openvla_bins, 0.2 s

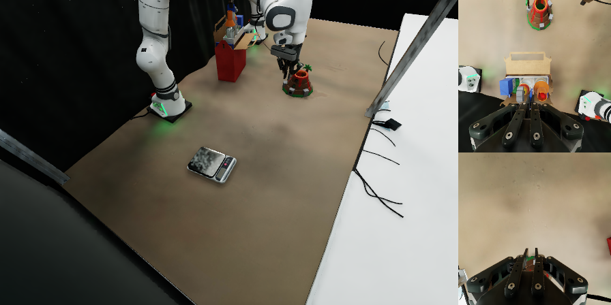R 301 -392 1004, 6 60 80, -75 -50 43, 20. L 12 -805 1056, 5 59 80, -35 76 -54, 6. Camera 771, -6 -60 -80

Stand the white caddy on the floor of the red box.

142 117 142 128 128 128 56 129 136 138 128 128 128 1
